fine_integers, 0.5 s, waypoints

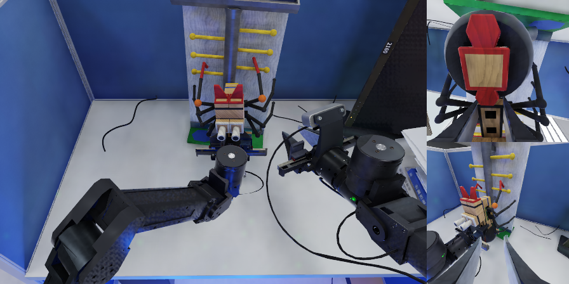R 389 -179 267, 90 39 -21, 39 -92 -1, 36. L 509 -71 147, 98 -16 -12, 14 98 -12, 31. Camera -2 2 703, 65 -3 -76, -3 -100 1
38921,-17888,26654,-22165,-4447,-17864,3637,50949,-7088,14652,299,16945,-2101,3105

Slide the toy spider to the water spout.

38928,-17896,26672,-22163,-4441,-17873,3606,51515,-7228,12894,316,16987,-2090,0
